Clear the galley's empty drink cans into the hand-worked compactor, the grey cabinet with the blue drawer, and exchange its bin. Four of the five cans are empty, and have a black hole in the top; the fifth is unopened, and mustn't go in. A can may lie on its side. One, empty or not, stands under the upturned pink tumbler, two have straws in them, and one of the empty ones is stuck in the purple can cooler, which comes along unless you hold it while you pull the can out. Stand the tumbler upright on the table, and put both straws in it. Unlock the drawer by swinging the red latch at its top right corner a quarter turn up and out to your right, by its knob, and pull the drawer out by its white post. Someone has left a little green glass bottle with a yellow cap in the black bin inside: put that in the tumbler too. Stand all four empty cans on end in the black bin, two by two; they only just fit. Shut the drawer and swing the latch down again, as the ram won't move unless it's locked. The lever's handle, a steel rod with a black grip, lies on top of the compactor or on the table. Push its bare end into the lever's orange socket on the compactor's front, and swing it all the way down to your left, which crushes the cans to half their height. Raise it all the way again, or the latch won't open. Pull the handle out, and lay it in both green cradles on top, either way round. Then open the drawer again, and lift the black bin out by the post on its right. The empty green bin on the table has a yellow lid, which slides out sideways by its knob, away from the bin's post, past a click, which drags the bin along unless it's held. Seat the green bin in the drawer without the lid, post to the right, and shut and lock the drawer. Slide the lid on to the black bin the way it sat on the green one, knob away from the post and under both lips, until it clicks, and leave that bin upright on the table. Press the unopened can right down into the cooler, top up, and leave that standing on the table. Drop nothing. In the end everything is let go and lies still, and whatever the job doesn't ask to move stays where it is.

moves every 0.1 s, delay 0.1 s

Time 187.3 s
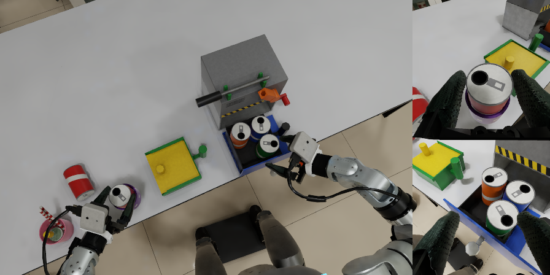C574 R544687297427557538549504587069e609661249 L454683272527542587596500470052e461670192

R485491497504489504500 L526484504501513499490
R485492497504489504500 L529488504500513499490
R483491496503488504500 L534490504499514500490
R484491497503489504500 L533490504499514500490
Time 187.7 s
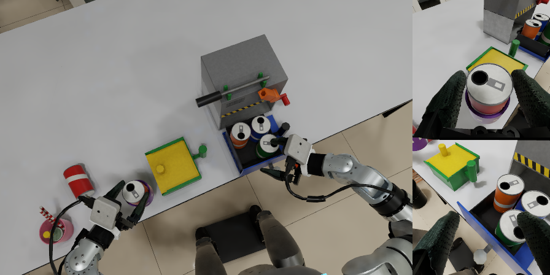C574 R539686295421554528536505593069e607661251 L464678273541541582589501455052e460668195

R485492496503489504500 L534494504499513500490
R484492495503488504500 L536497506499513500490
R483491495503488504500 L538497506499513500490
R483492495503488504500 L539499508499513498490
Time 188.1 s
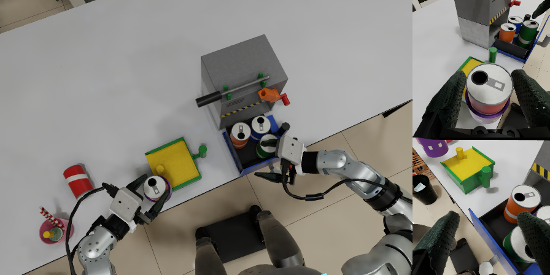C574 R534686292416552516522505597069e605661254 L476675275553542573580502440052e459667199

R483492495503488504500 L540501509499513496490
R484492495503488504500 L539501510499512495490
R483492495503488504500 L538502511499512493490
R484492495503488505500 L535502512500511492490
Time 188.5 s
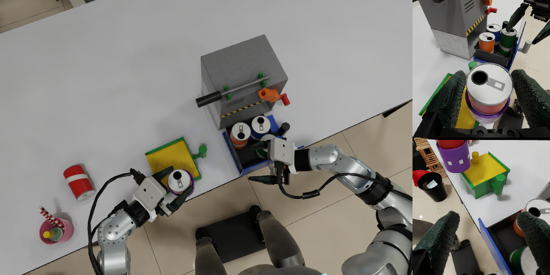C574 R528685290414550504508506599069e602662258 L491674279566540563569499428052e459669207

R485492496503489504500 L529502512500510493490
R489492498503492504500 L518501508500506496490
R490492498503493503500 L515500507500505496490
R491492498503494504500 L514500507501505495490
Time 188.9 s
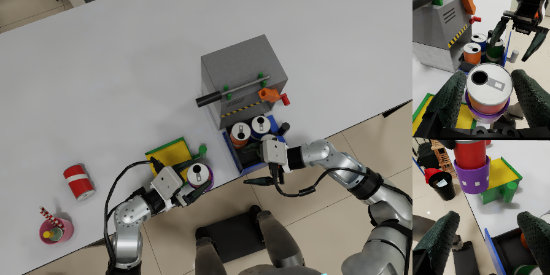C574 R524685288413548494497506600069e599663260 L500675282575535556561494421052e462672214

R490491499504494504500 L514498508501505495490
R491491500504495504500 L511498507501504496490
R492490500504495503500 L509497506501503497490
R493490500503495503500 L508497506501503497490
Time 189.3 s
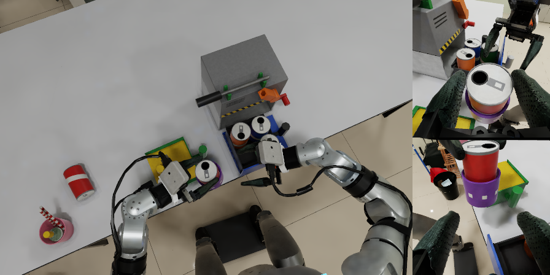C574 R522686287412547490491506599069e597663261 L505676284580531552557491418052e464673217

R493490500503496503500 L508497505501503497490
R493491500503496504500 L508497505501503497490
R493491500503496504500 L508497505502502497490
R494490501503497504500 L505496504502502498490
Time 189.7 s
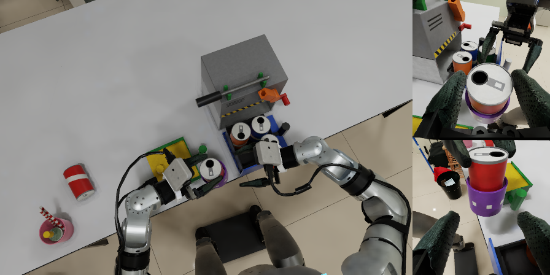C574 R521685286413547486487506599069e596663262 L508676285582529549554489416052e465674219

R496490502503498503500 L503496503
R497490502503499503500 L501496502
R496490502504499503500 L501496501
R496490502504499503500 L501495501
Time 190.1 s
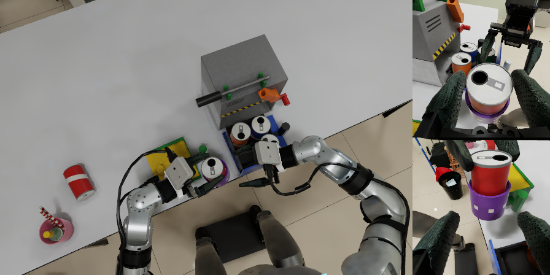C574 R521685286413546485486506599069e595664262 L508676286583528549553489416052e465674220

R497492501503499503500 L501495502
R498494501 L501496502
R499496501 L501498501
hold
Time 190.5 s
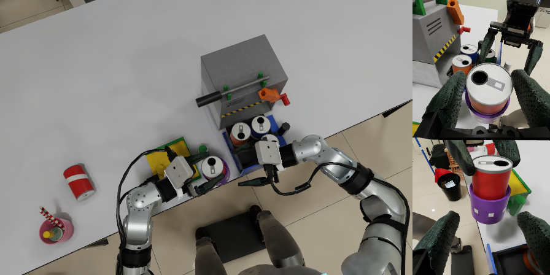C574 R520683286412545485485503599069e595663263 L508675286583527549553490416052e465674220

hold
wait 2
R492504500500500499505
R484508500500501498505
R481514499500501497500
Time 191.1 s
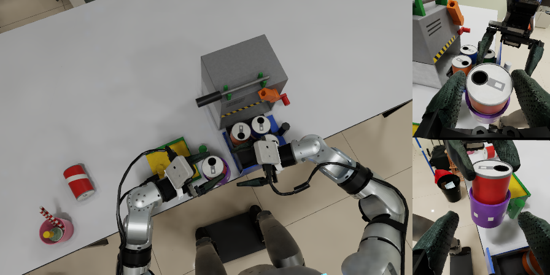C574 R518683286411544485484502599072e594664263 L509675286583527549553490416052e466674220

R484516499499501497500
R487514499
R492510500
R494508499
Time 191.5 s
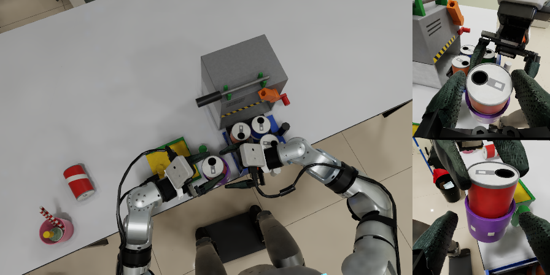C574 R512686285412545485485502599073e589666265 L509675286583527549553490416052e466674220

R493507499
R492507498
R493508499
R494508498
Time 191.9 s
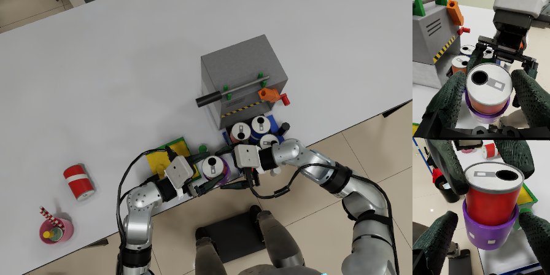C574 R509687285412545486485502599073e587667265 L509675286583527549553490416052e466674220

R493507498
R494506498
R497505499
R499504500
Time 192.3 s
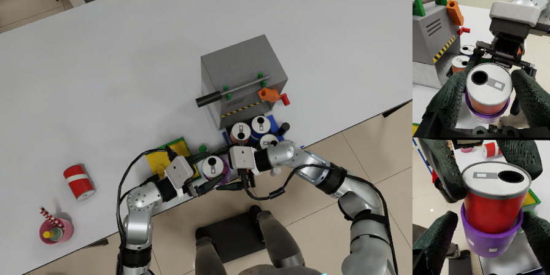C574 R507689285412545486485503599073e585668265 L509675286583527549552490415052e466674220

R500502499
R500502499
R500502499
R499502499
R500502499
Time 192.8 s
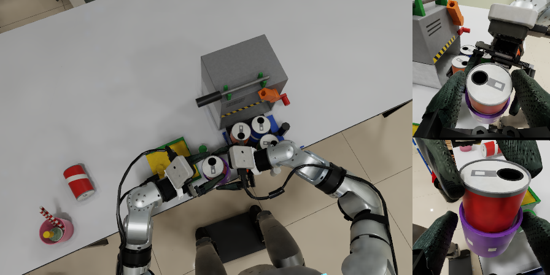C574 R507689285412546486486503599073e585668265 L509675286583527549552490415052e466674220

hold
hold
R500500500500500500460
R500500500500500500460
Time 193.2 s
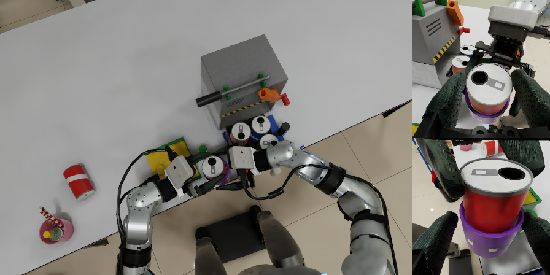C574 R507690285412546486486503599068e585668265 L509675286583527548552490415052e466674220

R500500499500500500460
R500500499500500500460
R500500499500500500460
hold
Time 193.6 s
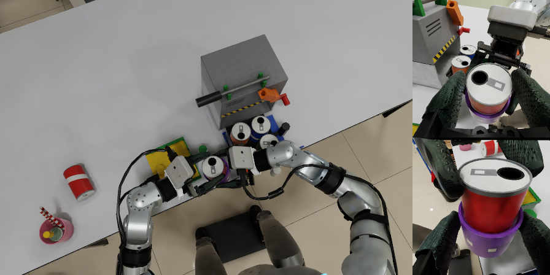C574 R507690285412546486486502599063e585668265 L509675286583527548552490415052e465674221

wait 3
L497489500
L495479500
L494470499
R501503501 L493467499
R502504502 L493466499
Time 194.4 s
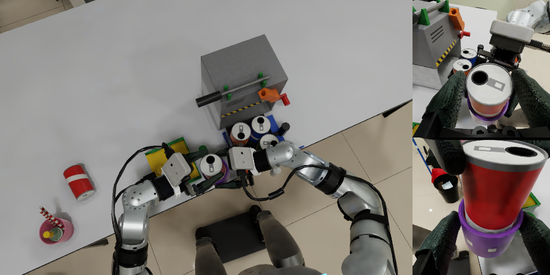C574 R507689285412545486485502599063e585668265 L507668286583527548552489415052e464671222

L492472499
L494484499
L496495500
L497501500
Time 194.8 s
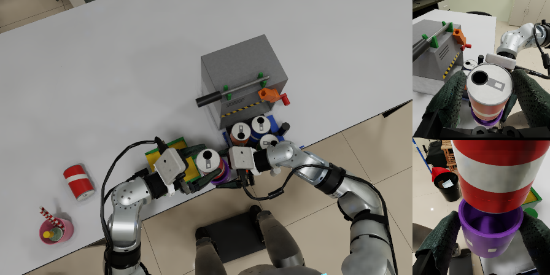C574 R507690285413546486486503599063e585668265 L506659286584526548552491415052e463665225

L498501500
L498501500
L498501500
L498501500
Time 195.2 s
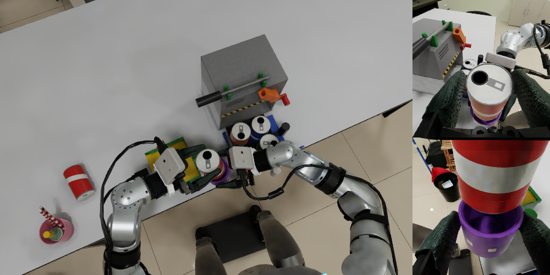C574 R507690285412546486486503599063e586668265 L506659286584526548552490415052e462666224

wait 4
R511499490501502504490 L500500495500496497490
R523498481501503508490 L500499490500493494490
R527493475502503511490 L502495487502493493490
R526486478503503512490 L503492487503492494490
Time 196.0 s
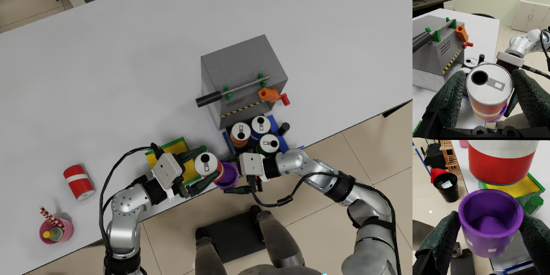C574 R514692281411543489489503599063e592670260 L505660284582523553557486419052e463669221

R529485482503504512490 L504493487503492493490
R530486485502505511490 L505494487502492493490
R531485493502506509490 L507494489502491495490
R534485499502506507490 L509496490502490496490
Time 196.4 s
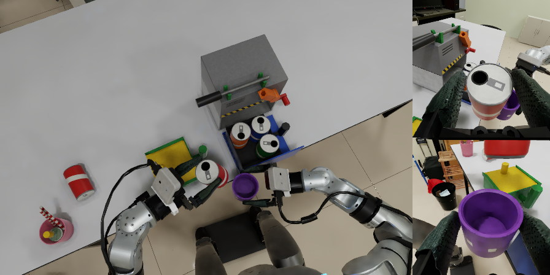C574 R525690275406534496496501600063e604669247 L505659280577516562564482426052e464675217

R534486503502506506490 L510498490501491496490
R534487508501507504490 L513501494499491499490
R534487515500508502490 L517502499498490502490
R534489518499509500490 L519505500497491503490
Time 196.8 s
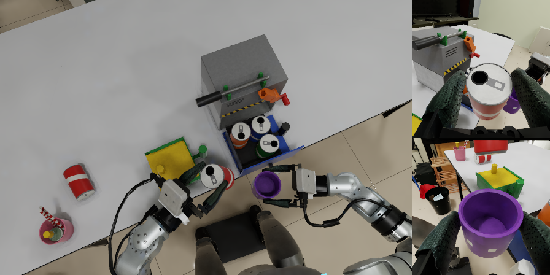C574 R538687277405530505505499600063e611664239 L508657278568512573573480435052e468680216

R533490521499510499490 L521508504497493505490e504499511
R533491524498510499490 L523510509496494507490e501493514
R532492525498510499490 L525509511495495508490
R531493528498511499490 L526511515494495507490
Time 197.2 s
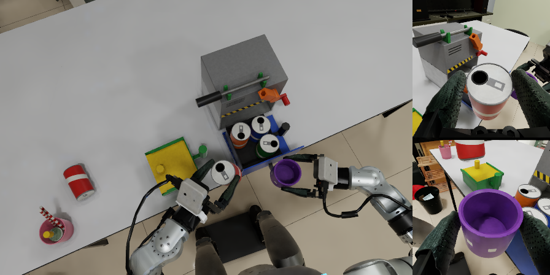C574 R550684284406532515515499599063e614660237 L514659281558518579582485444052e471680221

R530493530498512499490 L525515518493495508490
R528494531498512499490 L523517520493495508490
R525494534499513500490 L522517522494495508490
R522495537499514500490 L521518524494496508490
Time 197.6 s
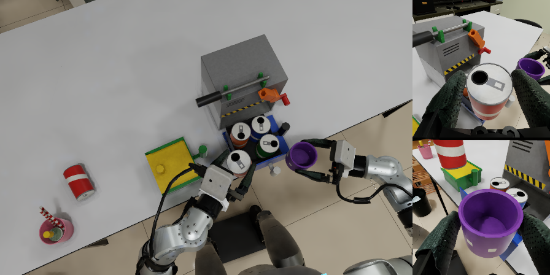C574 R559681295410533527528499596063e614658239 L522662288551528581586489450052e475677231

R519496535499513501490 L518516524496495508490
R514499523498510500490 L511513517497496506490
R510502519498508501490 L509510514498497505490
R507502518499507501490 L507508514499498505490
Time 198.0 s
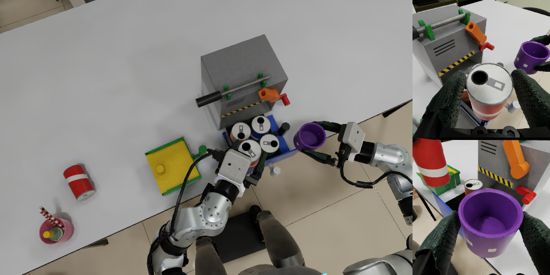C574 R564680305413533538540499592063e613658243 L528666294545536582588493454052e481675237

R507500520499508501490 L508506513499499504490
R507503515499507500490 L508506511499499503490
R505503512499505500490 L508504509499499503490
R504502510499504500490 L507503507
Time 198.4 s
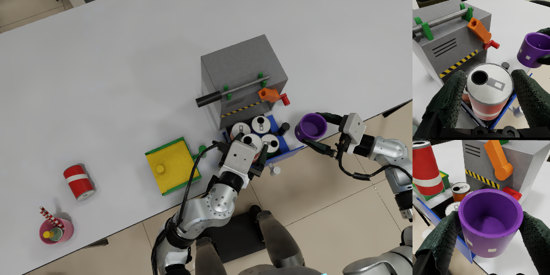C574 R565679311416531544546499589063e612659245 L529669299542539582590495456052e483674239

R504502510499504500490 L506502506
R504502509499504500490 L505501506501499502490
R504502509499504500490 L506500506
R504502508499504500490 L506500506501500502490
